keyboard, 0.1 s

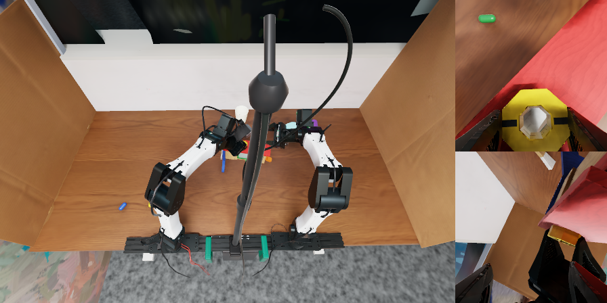R 159 765 580, -83 45 32, -11 43 -90, 52. L 70 804 561, 55 73 40, 58 1 -82, 41. Camera 995, 1 84 55, 100 -1 0

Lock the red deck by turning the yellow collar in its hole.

R> x1 L> a1 w1 e6 x1
